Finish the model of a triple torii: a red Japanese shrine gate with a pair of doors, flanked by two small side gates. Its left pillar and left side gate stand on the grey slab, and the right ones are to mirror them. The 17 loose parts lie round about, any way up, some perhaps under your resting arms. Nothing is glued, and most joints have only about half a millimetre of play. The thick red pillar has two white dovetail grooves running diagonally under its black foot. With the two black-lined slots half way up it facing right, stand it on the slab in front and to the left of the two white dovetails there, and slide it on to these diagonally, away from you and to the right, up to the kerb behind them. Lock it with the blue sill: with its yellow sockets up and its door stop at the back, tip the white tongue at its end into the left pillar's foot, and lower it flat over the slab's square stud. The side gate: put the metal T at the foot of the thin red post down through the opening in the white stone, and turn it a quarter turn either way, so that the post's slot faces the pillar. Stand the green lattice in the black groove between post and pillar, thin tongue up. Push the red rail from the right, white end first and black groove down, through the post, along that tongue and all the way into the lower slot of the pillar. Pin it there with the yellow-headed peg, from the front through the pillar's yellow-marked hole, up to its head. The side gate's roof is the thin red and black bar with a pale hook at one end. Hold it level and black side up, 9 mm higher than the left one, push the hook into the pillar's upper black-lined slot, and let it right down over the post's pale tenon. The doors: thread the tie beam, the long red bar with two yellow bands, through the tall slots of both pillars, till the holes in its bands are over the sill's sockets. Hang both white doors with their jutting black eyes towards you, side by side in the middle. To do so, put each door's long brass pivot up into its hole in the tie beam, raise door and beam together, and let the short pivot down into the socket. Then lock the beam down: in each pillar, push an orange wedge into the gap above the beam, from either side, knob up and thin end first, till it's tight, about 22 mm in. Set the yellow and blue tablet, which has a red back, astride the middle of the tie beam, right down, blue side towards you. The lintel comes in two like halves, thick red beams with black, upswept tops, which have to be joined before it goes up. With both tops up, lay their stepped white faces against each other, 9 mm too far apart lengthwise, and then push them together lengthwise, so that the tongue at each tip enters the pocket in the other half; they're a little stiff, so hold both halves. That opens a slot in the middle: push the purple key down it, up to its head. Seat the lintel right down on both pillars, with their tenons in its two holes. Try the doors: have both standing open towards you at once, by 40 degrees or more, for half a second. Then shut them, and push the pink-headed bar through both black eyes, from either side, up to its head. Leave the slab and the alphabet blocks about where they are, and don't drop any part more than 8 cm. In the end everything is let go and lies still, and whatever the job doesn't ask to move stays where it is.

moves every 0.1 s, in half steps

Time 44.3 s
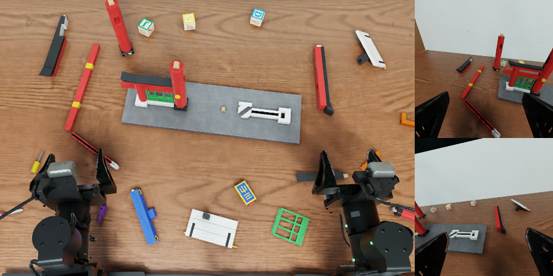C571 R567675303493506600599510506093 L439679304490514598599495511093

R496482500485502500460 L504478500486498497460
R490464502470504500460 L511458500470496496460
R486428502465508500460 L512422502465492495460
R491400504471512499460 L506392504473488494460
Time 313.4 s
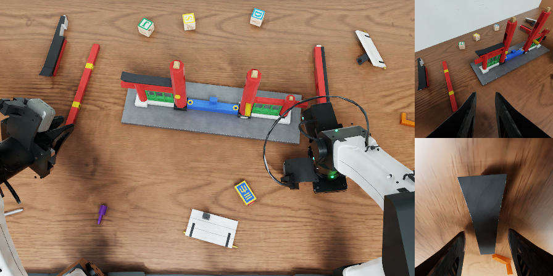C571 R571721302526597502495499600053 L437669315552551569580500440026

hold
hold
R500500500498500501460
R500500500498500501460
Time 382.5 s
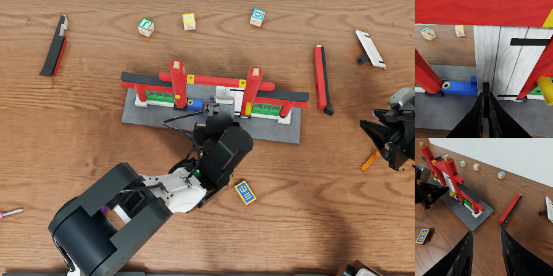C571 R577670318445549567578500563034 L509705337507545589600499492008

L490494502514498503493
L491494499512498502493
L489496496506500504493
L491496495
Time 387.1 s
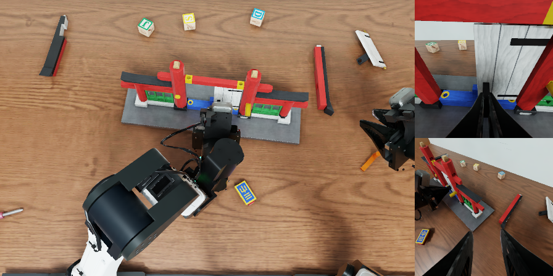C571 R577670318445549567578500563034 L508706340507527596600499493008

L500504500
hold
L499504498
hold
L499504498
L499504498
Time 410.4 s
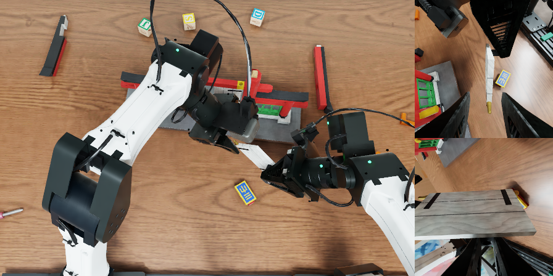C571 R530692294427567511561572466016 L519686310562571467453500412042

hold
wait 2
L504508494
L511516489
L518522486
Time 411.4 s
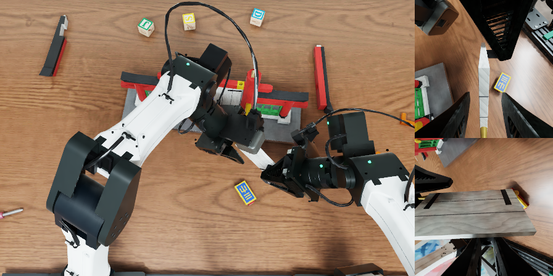C571 R530692294427567511561572466016 L522692306561571465451499413042

L514502496
L514502496
L514502496
L512504497
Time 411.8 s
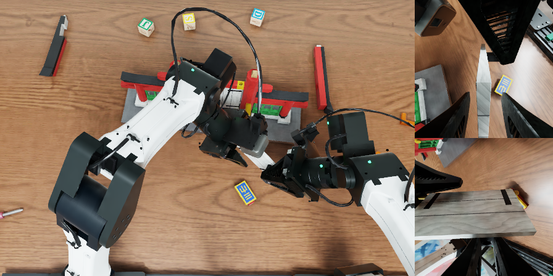C571 R530692294427568511561571466016 L524694305561571465451499413042

L510500498
L507496501
L503494503
L504492505
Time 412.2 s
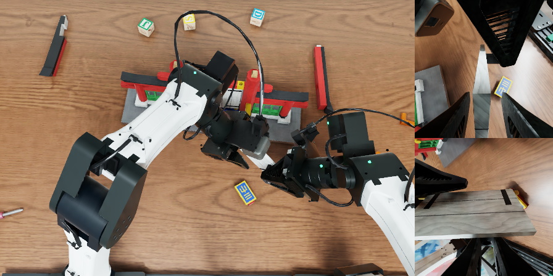C571 R530692294427568511561571466016 L524695304561571465451499413042

L504492505
L504492505
L502492506
L502492504
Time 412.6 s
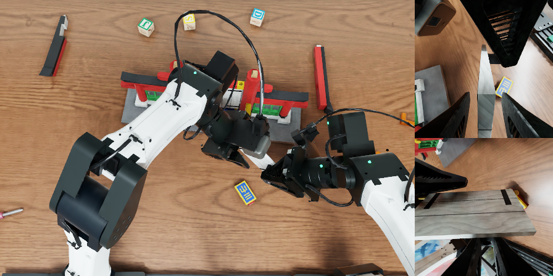C571 R530692294427568511561571466016 L525695305561571465452498412042

L501492502
L501492502
L501492502
L501494502
L501492502
L501494502
L501494502
L501494502
L501494502
L503492501
L503492503
L503494503
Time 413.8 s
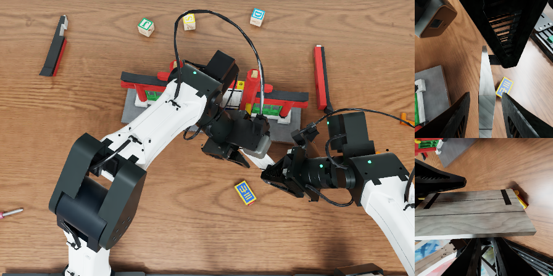C571 R530692294427568511561571466016 L525694305561571466452499412042

L502496504
L502496504
L502496504
L502496504
L502496504
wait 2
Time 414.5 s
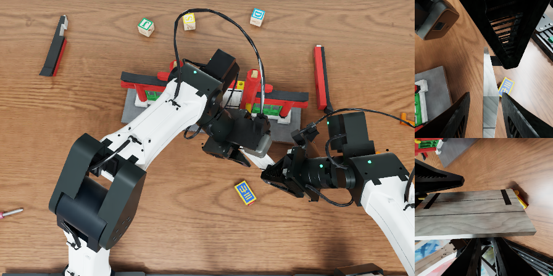C571 R530692294427568511561571466016 L525694305562571466452500412042

hold
L500500500500498500466
L500502500500498500466
L500502500500500500485
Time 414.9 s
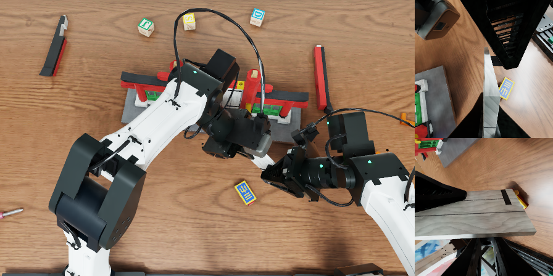C571 R530692294427568511561571466016 L525694305562571466453500412006

hold
hold
hold
L500502500500500500494
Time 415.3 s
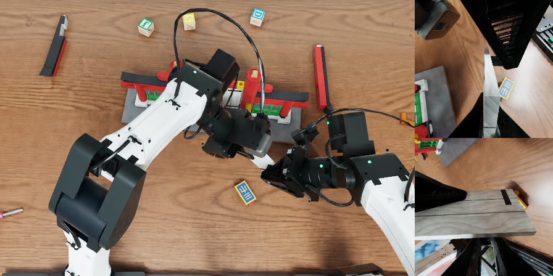C571 R530692294427568511561571466016 L525694305562571466453500412006

L500502500500500500494
L500502500500500500495
hold
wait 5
R500500500501500502514
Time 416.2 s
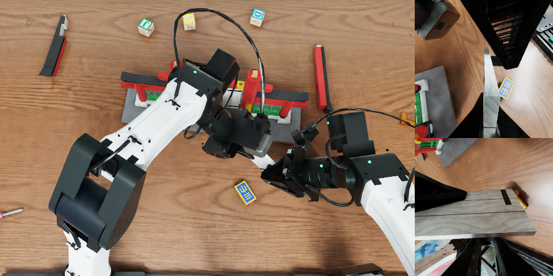C571 R530692294427568511561571466017 L525694305562571467453500412006

R500500500501500502514
R500500500500500500510
L498502496
L498502496
L498502496
R513490499 L498502496
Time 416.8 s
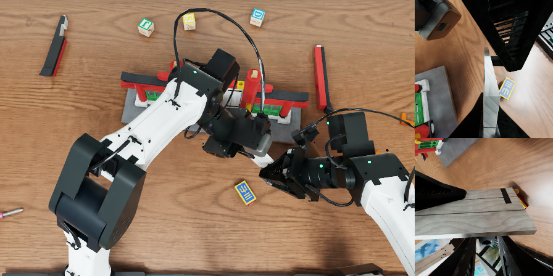C571 R530692294427568511561571466028 L525694306562571467453501412006

R524480496 L498502496
R539462499503500501500 L498500496
R550442509509500501500
R538450517514500498500 L494502502
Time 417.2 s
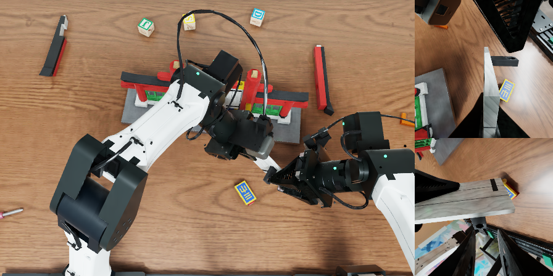C571 R536689291427568507560569459028 L526694305562571466452500413006

R519466520519496498500 L494502502
R507476517515496500500 L494500502
R504478515513498501500 L496500502
R504478515511500500500
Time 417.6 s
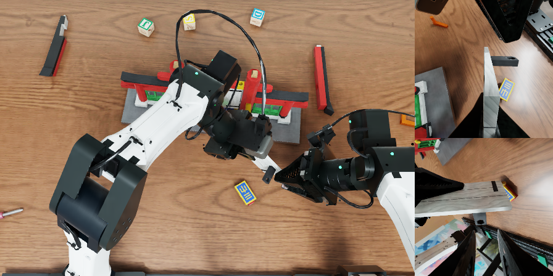C571 R537688291427568509561570463028 L526694305562571466452500412006

R504478514509500501500
R503482512507500501500
R502488506
R501492502
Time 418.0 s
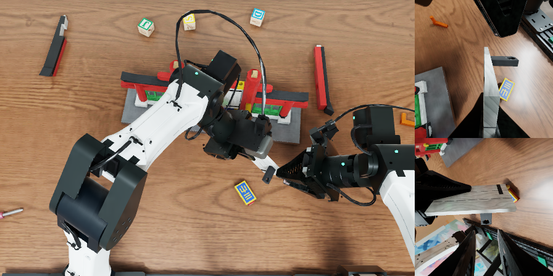C571 R537686293427568511561571465028 L526694305562571466452500412006

R501496502
hold
hold
hold
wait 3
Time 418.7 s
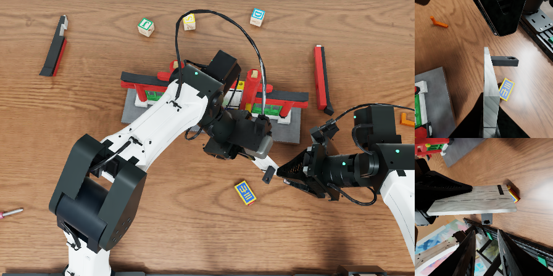C571 R537686293427567511561572466028 L526694305562571466452500412006

R497500497505494496523 L474492489493492505495
R496500495508488492523 L447486477484484509495
R496502495507490491510 L454484483488484507495
R497506497510486487500 L453488481486480508495
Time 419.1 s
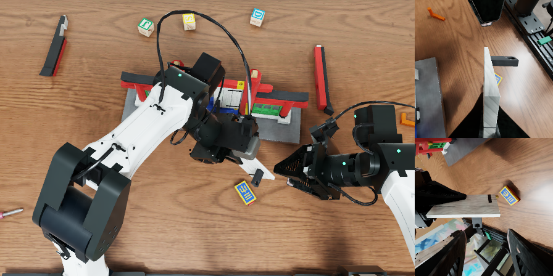C571 R537685293427568511563572470051 L518692302561572466459493409006

R495508493510482483500 L444498472481478510495
R498508494510484483500 L445502473481478510495
R498508494515480478500 L446500480477474512495
R497508493518474475500 L446500482473470514495
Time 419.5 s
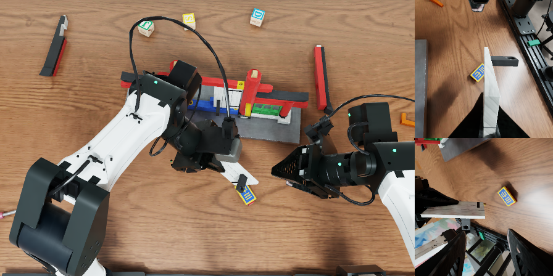C571 R536684292431572509570569480051 L508691297561572467472480406006

R497506493522468471500 L452502490470466517495
R500508496525464467500 L461500499468464518495
R501508497529462466500 L477504512467464519495
R503508497529462466500 L487506521466462517495
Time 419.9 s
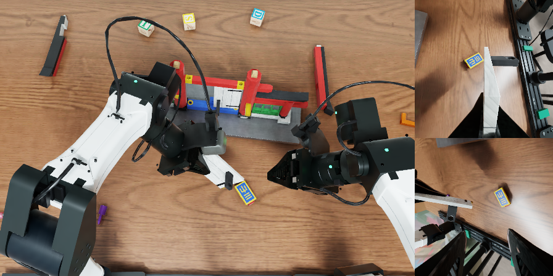C571 R535684291440579506580561501051 L502690297561572467492464407006

R504506498529462466500 L500512530468464516495
R504506500529462466500 L508516538468466516495
R505504502531462465500 L512516534475476513495
R505504502531462465500 L510514524483486507495
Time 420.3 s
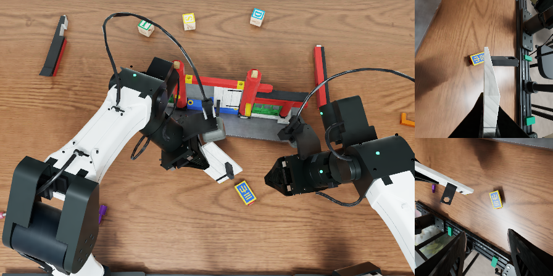C571 R534683291450586508584547525051 L501691300562571467509452413006

R506504504531462465500 L507510517491494504495
R505504507531462465500 L506508515494498502495
R505504507528462464500 L506510515
R506502508531462465500 L507512517
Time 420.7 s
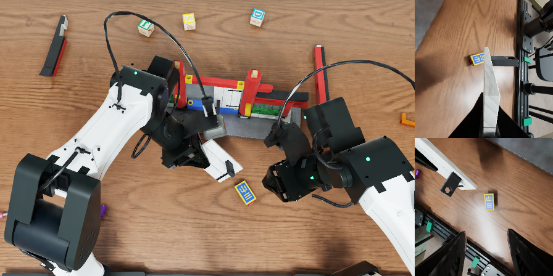C571 R533683291460591511582530548051 L502691301561571466511450414006

R505500511531462465500 L505510511
R506500513531462465500 L503504507
R504500515533462464500 L502500504
R504500515533462464500
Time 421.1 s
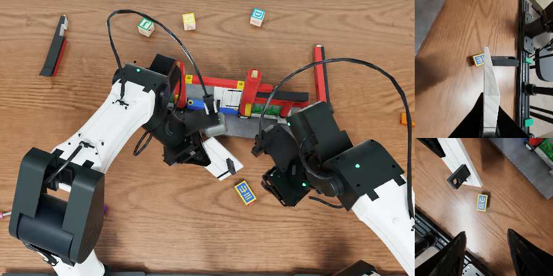C571 R533682292470594516573511568051 L502692302561571466511449415006

R503500516533462466500
R500496520534462468500
R498496520534462468500
R497496519533464466500
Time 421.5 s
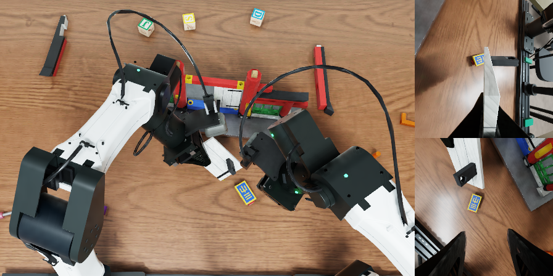C571 R531682293478595524557492582051 L502692302561571466511449415006

R497496519535464465500
R495496519536464467500
R497498519536464467500
R498504516533466464500
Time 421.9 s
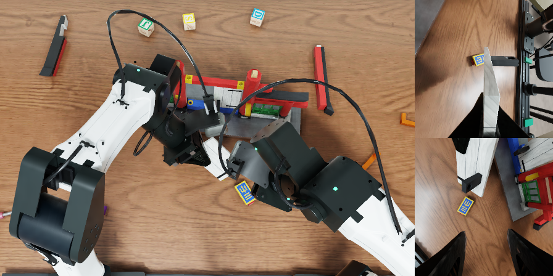C571 R528680295483592536537472589051 L502692302561571466511449415006

R498512512532466462500
R500516511532468462500
R502522506533468460500
R502522506532468458500
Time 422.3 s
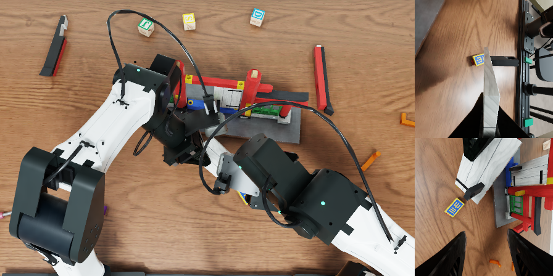C571 R525679296487587548515454588051 L502692302561571466511449415006

R502522504532468458500
R501520506533470460500
R501522502535470459500
R500522500535472459500
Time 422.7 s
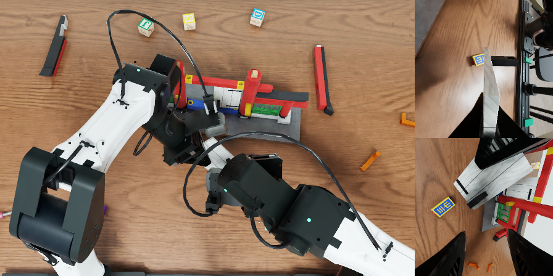C571 R521680296489580559491440580051 L502692302561571466511449415006

R499520498537472458500
R500520500537474458500
R501520497538476457500
R500520496540476457500
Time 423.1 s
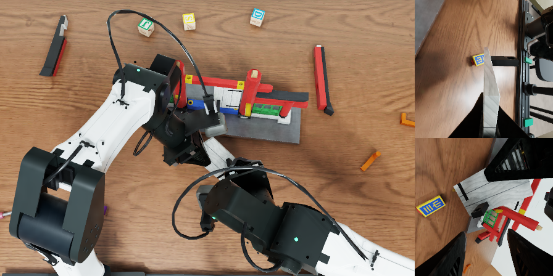C571 R517681296488570570470430565051 L502692302561571466511449415006

R501520493538478457500
R506520493535482459500
R511518495527490467500
R511520495524492470500
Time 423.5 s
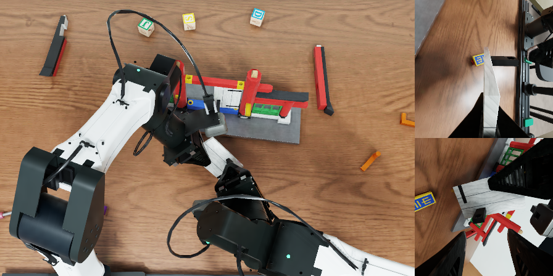C571 R514681294487561578454427550051 L502692302561571466511449415006

R508522494524492470500
R510524493521494472500
R510524493521494472500
R508524492523494473500
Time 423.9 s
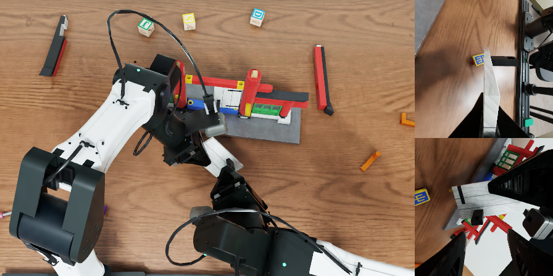C571 R513681293487555582446426541051 L502692302561571466511449415006

R510524493518496477500
R516524497513500479500
R517520499511504485500
R514520498508504488500
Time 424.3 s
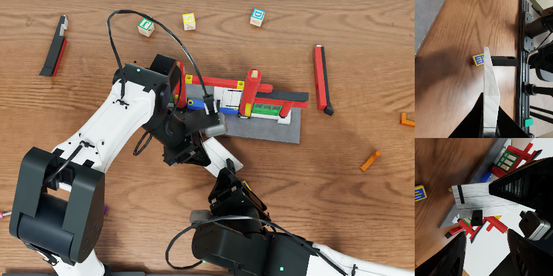C571 R512681293487552584442427536051 L502692302561571466511449415006

R514522498506504489500
R514522498506504489500
R512516497505502491500
R508508499505502496500
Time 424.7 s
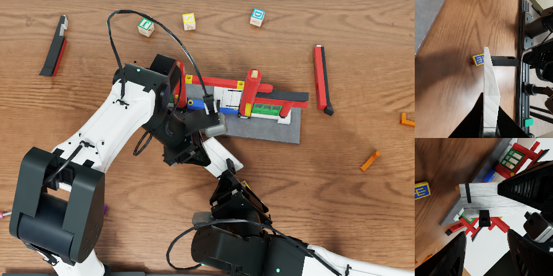C571 R514684292490551585439429535051 L502692302561571466511449415006

hold
hold
hold
hold
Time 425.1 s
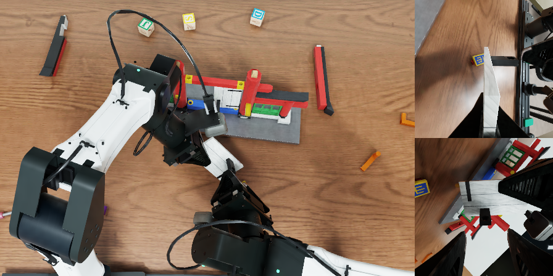C571 R514684293491550586438429535051 L502692302561571466511449415006

hold
R498508510
R498512520
R499520529497500497500
R503524532493498494500
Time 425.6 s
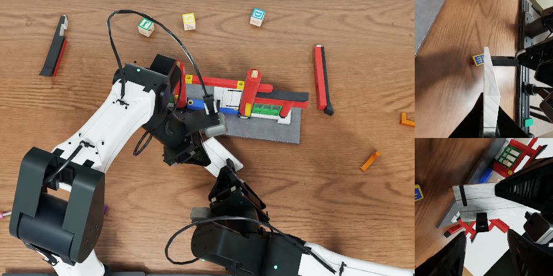C571 R513685295490548587441427534051 L502692302561571466511449415006

R501522523493498494500
R500520520493496494500
R499518518496496495500
R500518520496496495500
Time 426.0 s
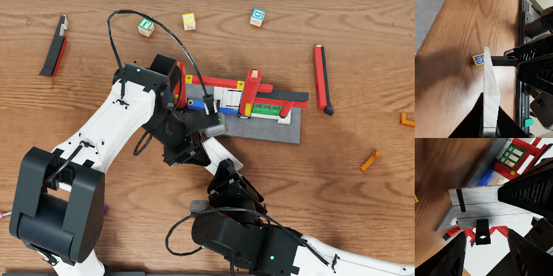C571 R513687299490549587441427535051 L502692302561571466511449415006

R502518519496496495500
R502516519496496495500
R501516517496496495500
R501514513494498496500
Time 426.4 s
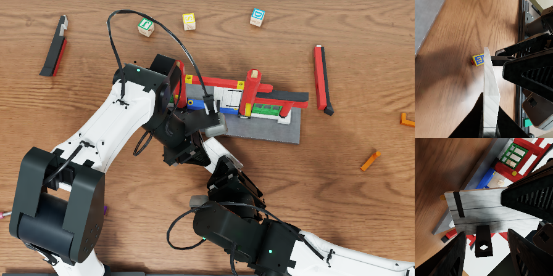C571 R513689301490549587440427534051 L502692302561571466511449415006

R501512508494498496500
R501506506
R501504506
R501502506
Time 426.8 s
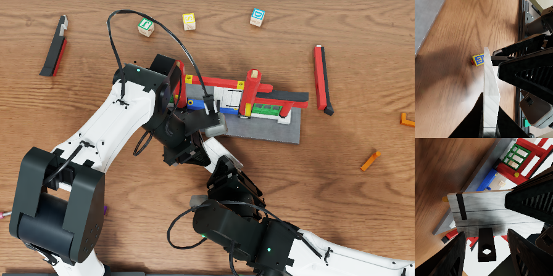C571 R513690301491550586440428535051 L502692302561571466511449415006

R501502506
hold
hold
hold
